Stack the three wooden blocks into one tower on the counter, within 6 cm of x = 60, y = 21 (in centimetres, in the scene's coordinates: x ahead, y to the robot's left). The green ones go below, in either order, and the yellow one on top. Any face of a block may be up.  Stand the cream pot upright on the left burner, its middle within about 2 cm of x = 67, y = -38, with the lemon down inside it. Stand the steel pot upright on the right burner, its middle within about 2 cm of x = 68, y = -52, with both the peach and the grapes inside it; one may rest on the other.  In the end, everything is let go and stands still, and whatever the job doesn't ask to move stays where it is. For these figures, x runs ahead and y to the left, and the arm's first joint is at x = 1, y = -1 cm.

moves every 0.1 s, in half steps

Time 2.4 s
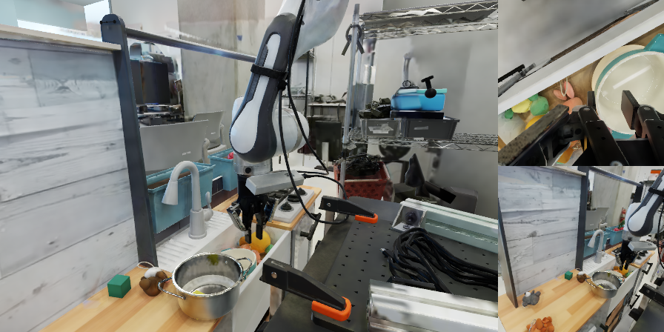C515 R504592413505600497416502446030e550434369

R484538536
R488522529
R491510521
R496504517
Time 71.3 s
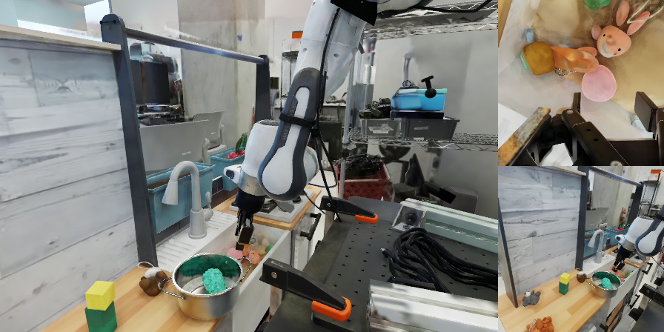C515 R493603428478596517504518402056e556453380

R492548512502506499500
R487562516500508500500
R485564517500508500500
R483562517501508502500
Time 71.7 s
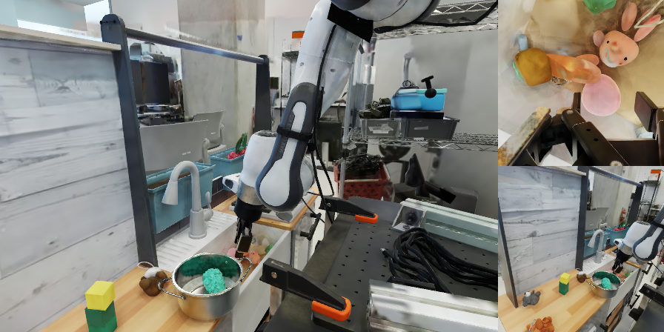C515 R493610429478596517504518402056e556459380

R484546515501506502500
R485534510501506502500
R486520508
R490510506
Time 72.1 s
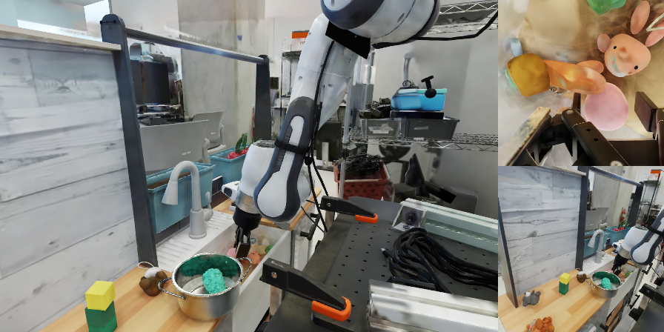C515 R492615431478596517503518402056e555465380

R491504504500506500495
R493500503500506500495
R494500500500506500460
R496500500500506500460
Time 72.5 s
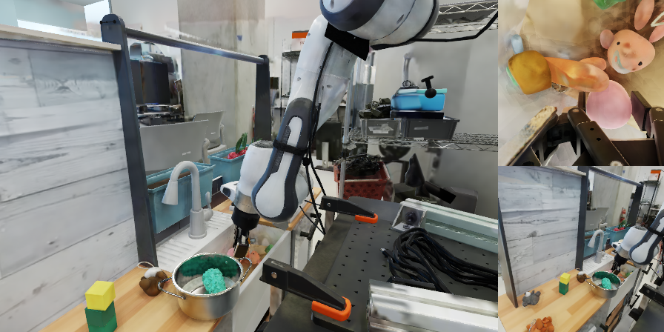C515 R491615431478596517503518402042e555466380

R498502501500504500460
R501502502500502500464
R502482495500502500468
R501460487500502500468
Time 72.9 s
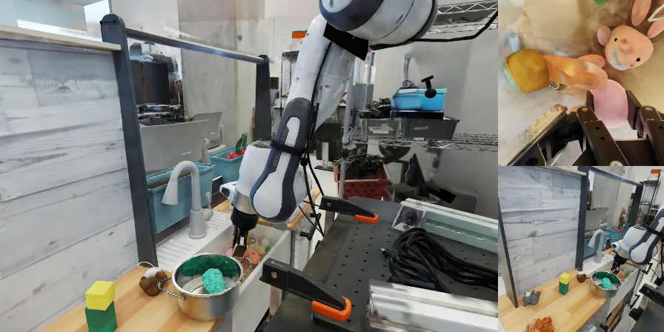C515 R490615431478596517501518402033e554465380

R497428465499498498468
R494396442497492499490
R497364411495484498490
R503344387492480497490
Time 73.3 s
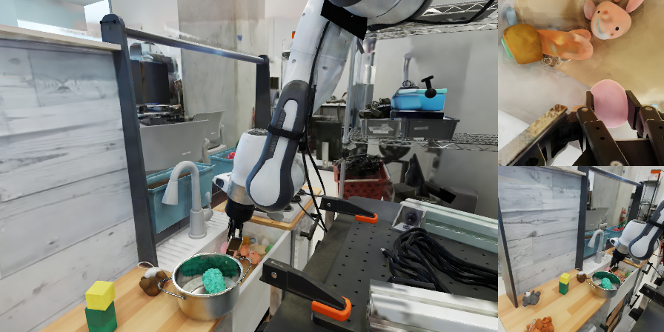C515 R487605425478596516504517402033e553455378

R510334367490472495490
R518332355487468494490
R523334351486462492490
R529336354486458491490
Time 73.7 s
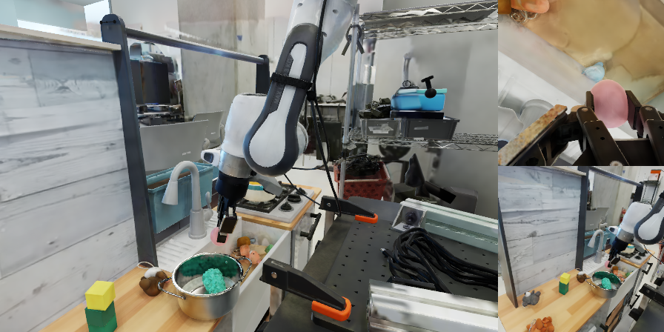C515 R483585407477597507517511402033e555435374

R525354351487456490490
R519376346490456491490
R507424336492460490490
R495464328493462492490
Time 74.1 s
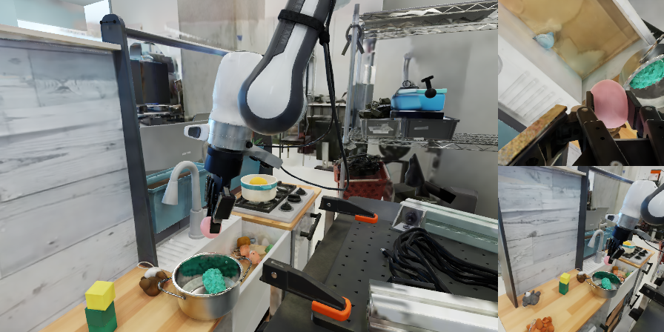C515 R481570385481598497534503406033e560420369

R490496349495468493490
R490512375498474494490
R493512417501482497490
R497510449502488499490
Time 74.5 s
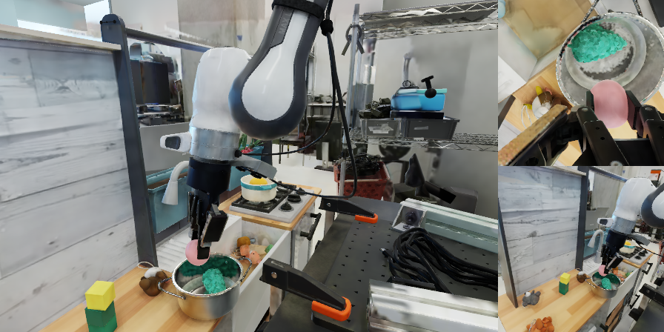C515 R478572365485599492545499410033e555419364

R503506475503492501490
R504502488
R505500496
R503496497
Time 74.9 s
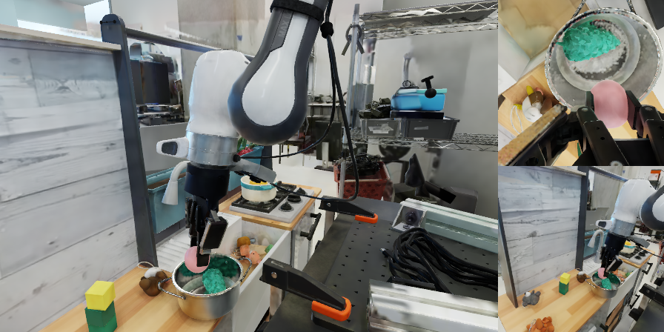C515 R478573363486599492546499411033e553420363

R500496496
R499494496
R499494496
R499494496
R499494496
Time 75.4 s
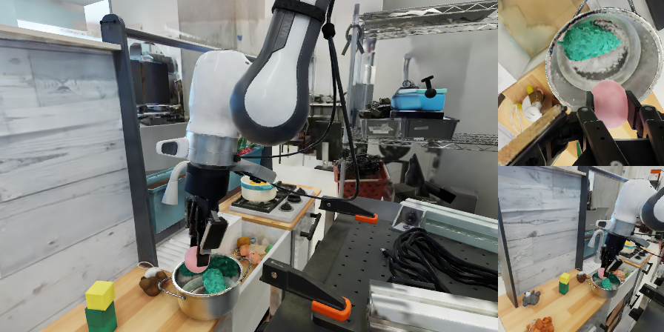C515 R478573363486599492547500412033e553420363

R500494496
R503496497
R504496499
R503496501
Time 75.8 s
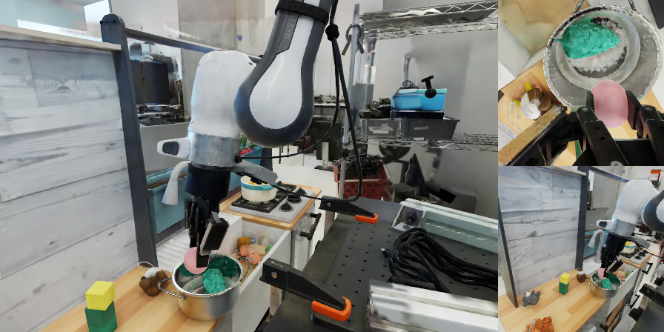C515 R478573362484598492547501412033e553420363

R501496502
R501496502
R501496502
R501496502
R501496502
R503496501
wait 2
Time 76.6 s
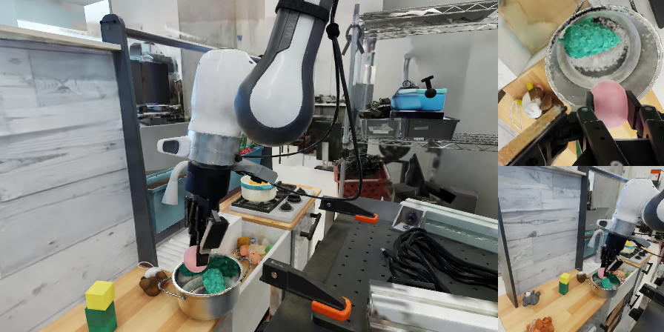C515 R478573363484598493547501412033e553419363

hold
hold
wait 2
R501520502
R501538502499500498490
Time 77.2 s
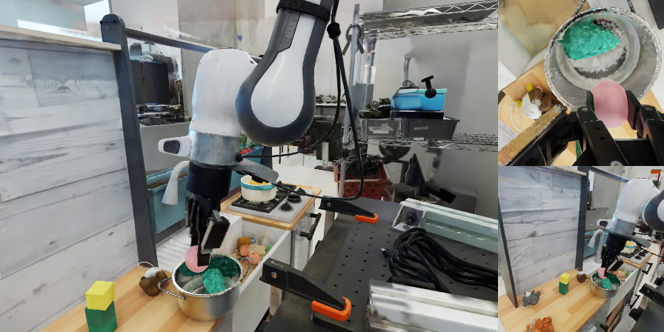C515 R479573363484599493547501412033e553420363

R500564500
R494586496
R485594495
R479594495
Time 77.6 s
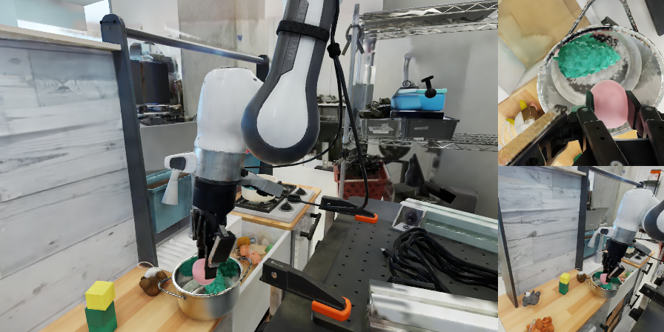C515 R481581363486599493547500412033e550424363

R477576496
R476560499
R478542500
R479530502
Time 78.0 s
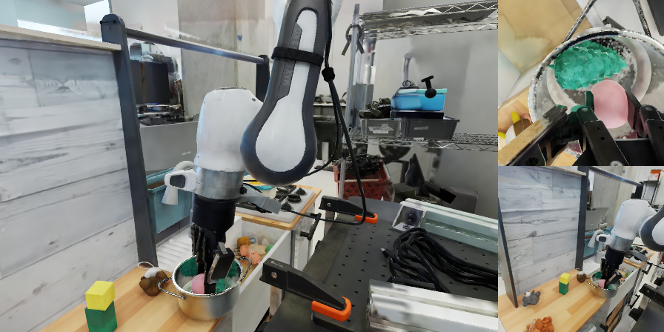C515 R480587363486599492547500412033e547430364

R481522501
R483520500
R485520500499500503517
R486520497498500501517
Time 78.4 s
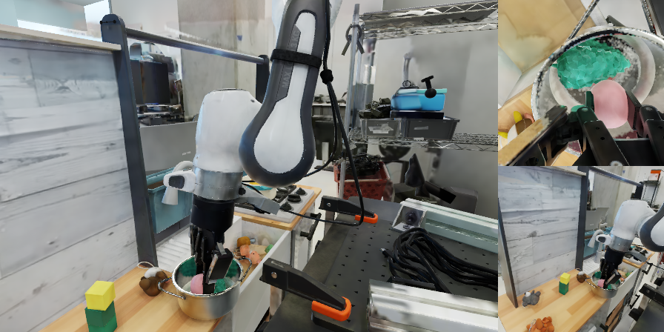C515 R480588363486599492547500412037e547431364

R488518496498500501517
R490514497500500500509
R501480497
R511446500502498499500
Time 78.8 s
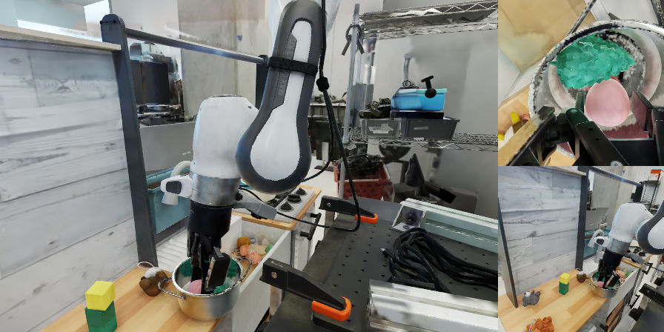C515 R478590362485599492547500412050e546433365

R530404499514484497490
R547370494523472493490
R577374478531464492484
R600390465537462490492
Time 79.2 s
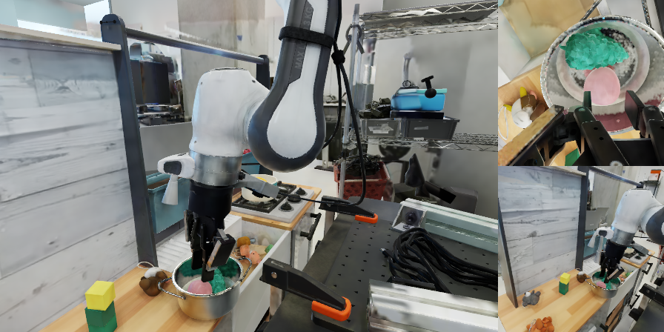C515 R481578362486599500559509420034e546422357

R598434453533468491494
R584470446528474494500
R562490454517484495500
R547498467509490496500
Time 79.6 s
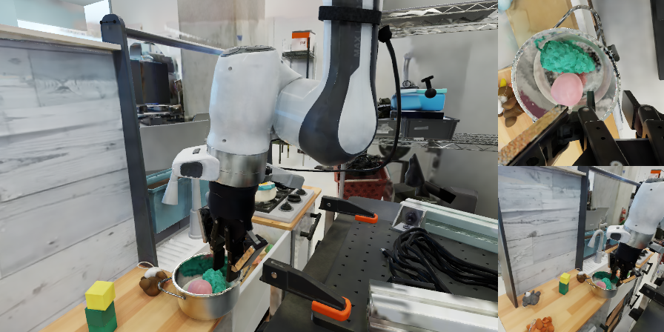C515 R491575355488598512571517431031e540414336

R532498483506496498500
R528500495
R525500503
R520498503
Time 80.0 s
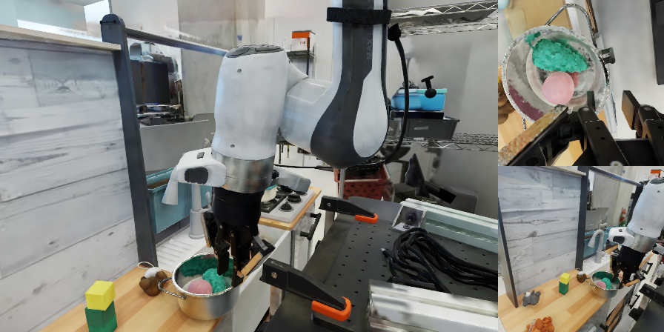C515 R492575353488598514572519433031e537414330

R518498502
R515496500
R513496499
R510494498
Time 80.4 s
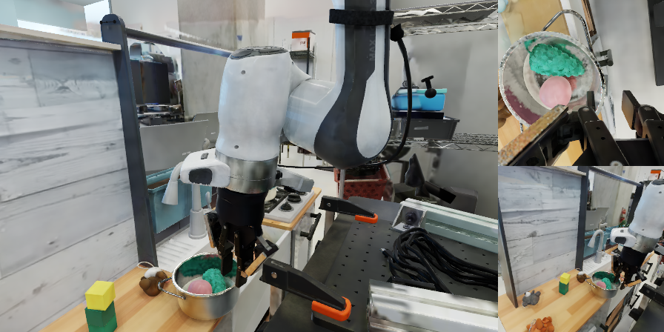C515 R494575354488598514572518433031e537414330

R506494498
R502494499
R500492500
R498492501
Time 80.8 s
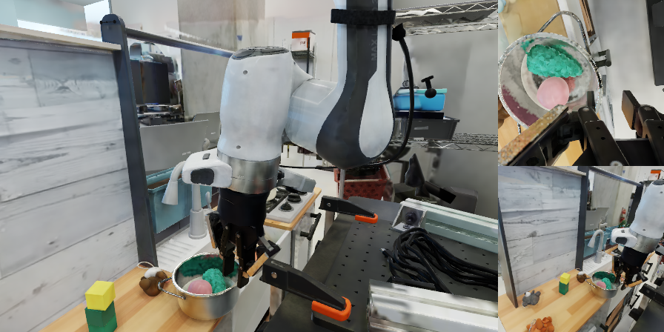C515 R495575353488598514572518432031e537414330

R498494501
R500496500
hold
hold
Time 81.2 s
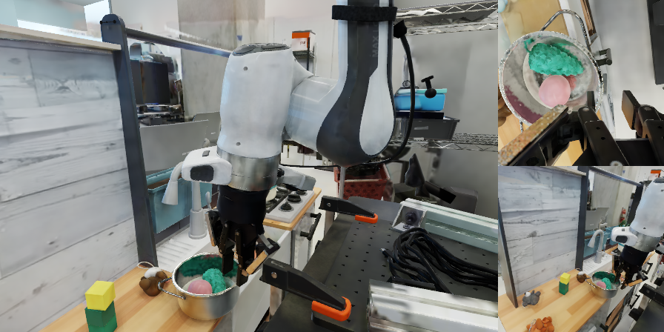C515 R494574353488598514571518432031e537414330

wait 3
R498520505
R495538509500498500500
R494558511
R487574511
R482574509
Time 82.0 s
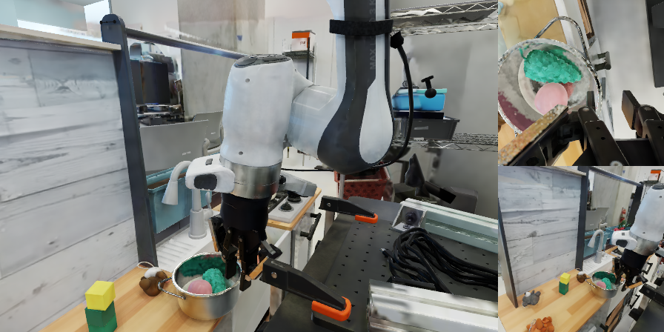C515 R496578354489598514572518432031e535416330

R481566505
R480548504
R482532503
R482522503
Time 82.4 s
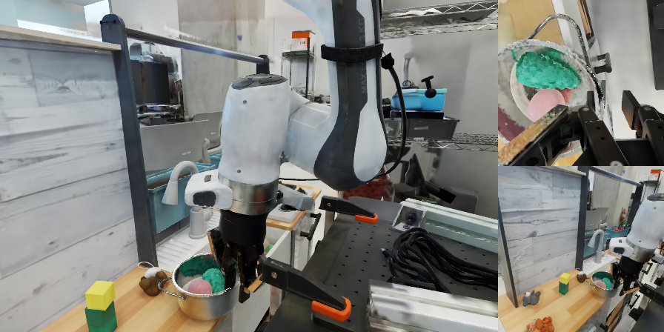C515 R495584355489599513572517433031e531422329

R484518502
R486518501499500503488
R487518501499500503488
R489516500501500502473
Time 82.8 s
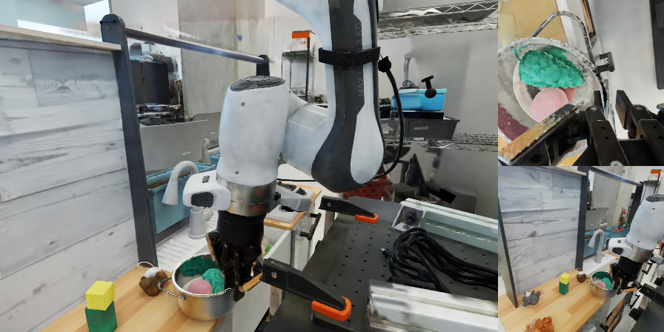C515 R494585355488598513572518433018e531423329

R494514500501500502481
R496508500500500500484
R500504500500500500493
R504484500500500500494
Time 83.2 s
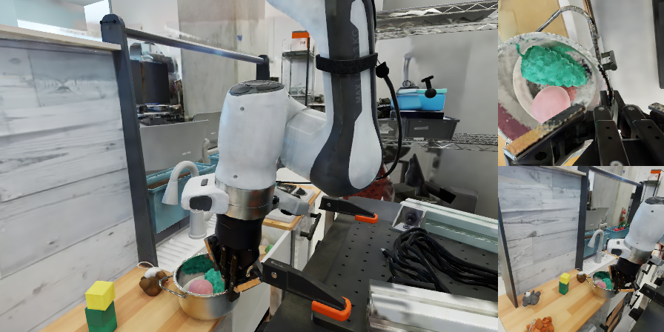C515 R493585355487598513572518433007e530425328

R510464498500500500494
R516434519
R523406538
R538386580499502498494
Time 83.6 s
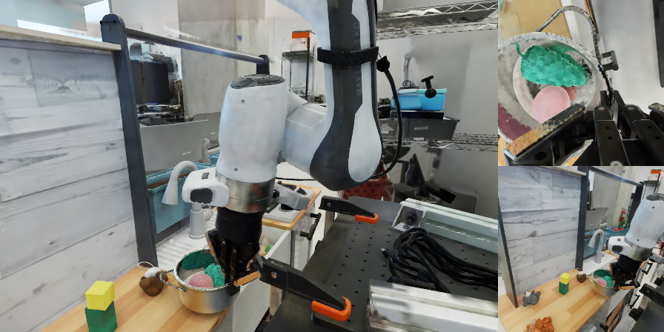C515 R493582357487598513571518432007e533421332

R550376616501502497494
R559378645502502499494
R566386659502502499494
R569402655
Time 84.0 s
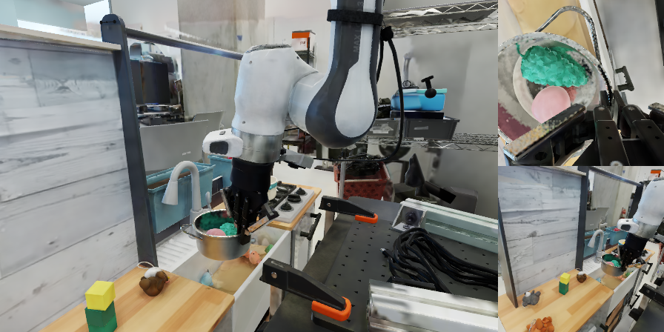C515 R499570379487598513567519428007e551411351

R567414648502500495494
R561426644502502495494
R552432645
R548436649502502495494
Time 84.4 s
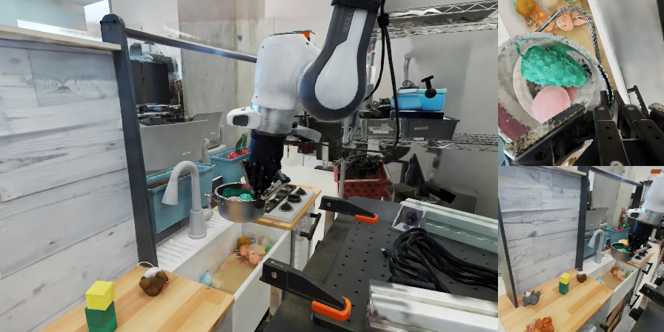C515 R507562403487598513564518425007e568408363

R547438653502502495494
R548438655502502495494
R548442655502502495494
R546448656500502496494
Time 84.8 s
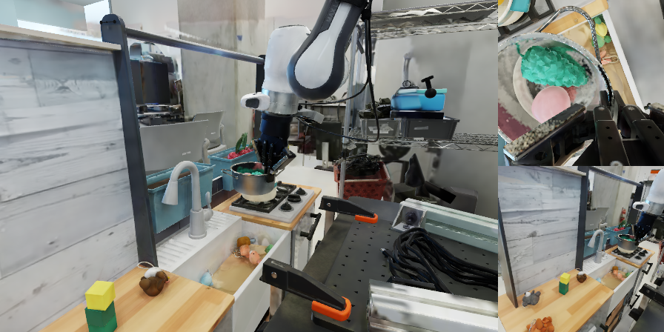C515 R514555427489598515560519423007e579408368

R546454656499502496494
R545458659499502498494
R544462661499502498494
R545472663497502499494
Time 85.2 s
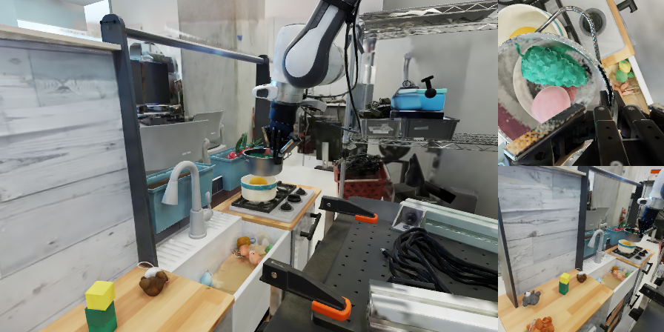C515 R522550450490598517557519420007e585413374

R545482663497502499494
R547500664497502499494
R547514664
R548536660497500499494
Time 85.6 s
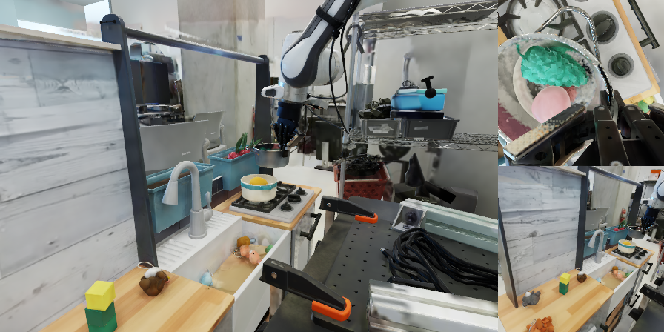C515 R530551473491598517554519418007e588423382

R549552657
R542554634497500499494
R535550611
R523530581
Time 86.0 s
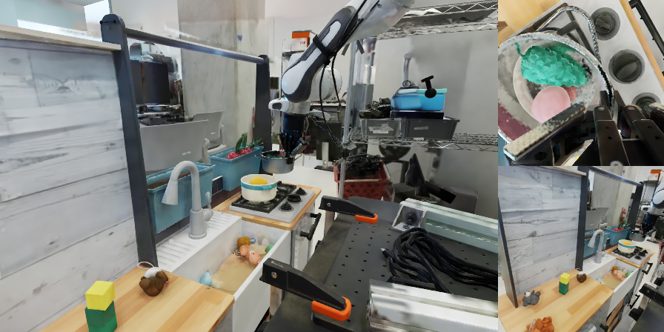C515 R536562490492598516552518416007e589440389

R515512561
R509494544
R506482532
R505476524
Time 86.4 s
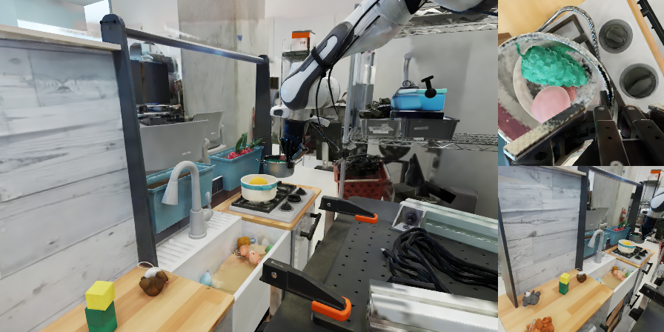C515 R537566495491598516551518416007e588448391

R505472517
R507472512
R508472510
R508472510
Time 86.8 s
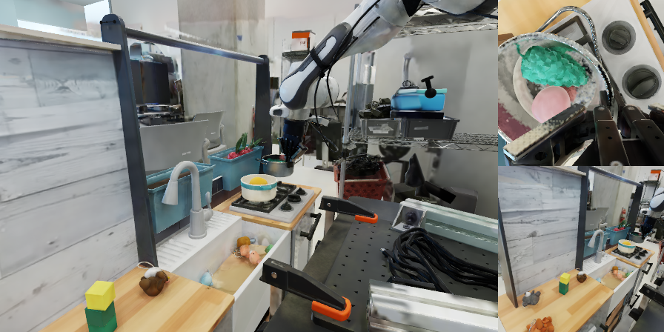C515 R537565496492598516552518417007e588449391

R507474508
R505480502
R501486497
R502492495
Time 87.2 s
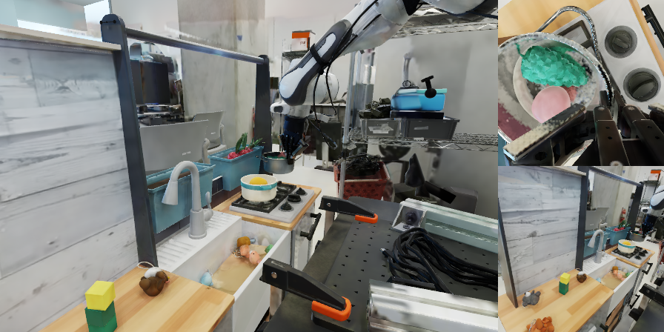C515 R538563498492598516554518417007e588449391

R502494495
R502496495
R502498495
R502500495
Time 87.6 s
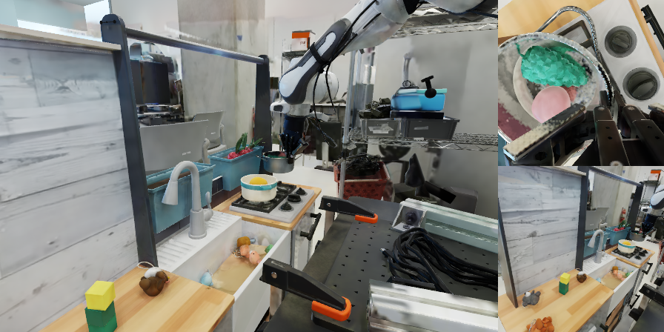C515 R538562498492598516554517417007e588448391

R502500495
R502500495
R503500497
hold
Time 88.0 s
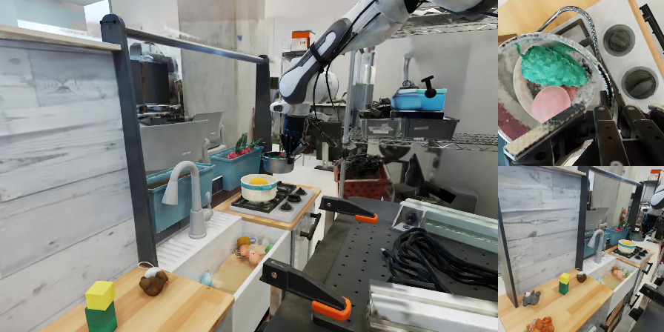C515 R538562497492599515554517417007e588448391

hold
hold
hold
hold
